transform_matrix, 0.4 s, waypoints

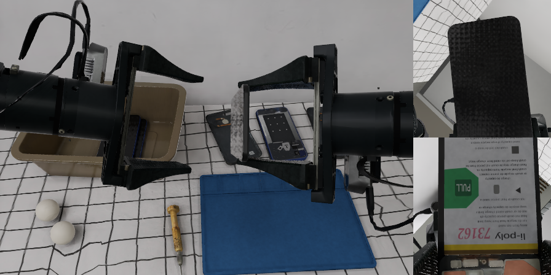R 273 -24 303, 32 90 -28, -72 4 -69, 69. L 295 49 286, 19 -90 -38, 64 -19 75, 93. Camera 17 20 554, 69 1 -72, -1 -100 -2
right matrix: 0.614 -0.720 0.323 0.273 -0.429 0.040 0.902 -0.024 -0.663 -0.693 -0.285 0.303; gripper: 0.069
left matrix: 0.747 0.638 0.187 0.295 0.385 -0.186 -0.904 0.049 -0.542 0.747 -0.385 0.286; gripper: 0.093

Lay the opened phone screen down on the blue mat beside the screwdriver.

right matrix: 0.818 -0.520 0.244 0.281 -0.503 -0.445 0.741 -0.039 -0.277 -0.729 -0.626 0.231; gripper: 0.028
left matrix: 0.924 0.314 0.216 0.367 0.380 -0.706 -0.598 0.111 -0.036 0.635 -0.772 0.215; gripper: 0.094
